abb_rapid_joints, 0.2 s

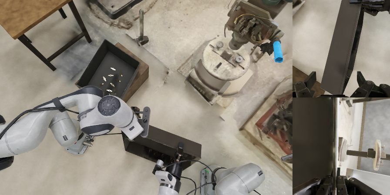R joints 47 -58 64 -153 -20 107 11, 85 -158 359, 93 -7 -35, 35 1 94, 5. L joints -39 -43 -26 -133 -23 104 22, 99 75 433, 1 -23 -97, -98 -18 3, 88. Camera -18 -6 1343, 28 9 -95, 30 -95 0
T_ROB_R: MoveAbsJ [46.8,-57.5,64.1,-152.6,-20.3,107.1,10.7], vmax, fine, tool0;
T_ROB_R: g_MoveTo 5.0;
T_ROB_L: MoveAbsJ [-39.2,-42.5,-25.6,-133.4,-23.0,104.2,22.4], vmax, fine, tool0;
T_ROB_L: g_MoveTo 87.8;

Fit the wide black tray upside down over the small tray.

T_ROB_R: MoveAbsJ [47.7,-59.3,70.2,-150.5,-19.4,103.1,14.6], vmax, fine, tool0;
T_ROB_R: g_MoveTo 0.0;
T_ROB_L: MoveAbsJ [-40.2,-35.2,-28.1,-128.2,-24.1,105.5,24.2], vmax, fine, tool0;
